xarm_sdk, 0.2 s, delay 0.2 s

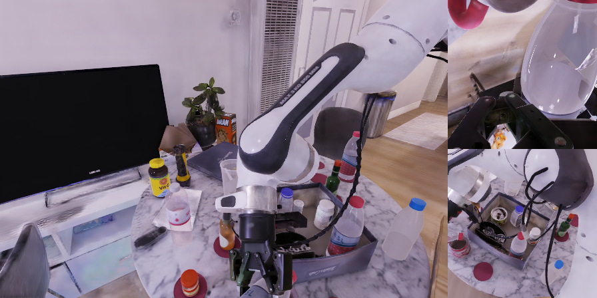R 391 428 164, -51 58 -63, -82 -10 56, 66. Camera 280 617 600, 63 -63 -46, -71 -70 -2
arm.set_servo_cartesian([390.9, 427.9, 163.8, 138.3, 31.9, -108.0])
arm.set_gripper_position(639)

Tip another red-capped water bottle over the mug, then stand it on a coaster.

arm.set_servo_cartesian([389.2, 446.2, 160.5, 137.0, 31.9, -108.1])
arm.set_gripper_position(247)
